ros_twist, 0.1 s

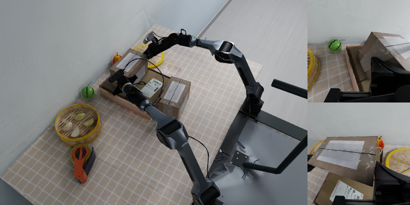R 617 -202 167, 71 33 -63, 25 -94 -21, 0. L 615 6 162, 73 -49 -47, -39 -87 31, 0. Camera 1 692 1140, 32 -53 -79, -85 -52 0

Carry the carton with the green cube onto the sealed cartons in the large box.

right_twist: {linear: {x: 0.002, y: -0.088, z: 0.000}, angular: {x: -0.01, y: 0.00, z: -0.07}}
right_gripper: {position: 0.000}
left_twist: {linear: {x: 0.017, y: 0.089, z: -0.003}, angular: {x: 0.00, y: 0.02, z: 0.10}}
left_gripper: {position: 0.000}
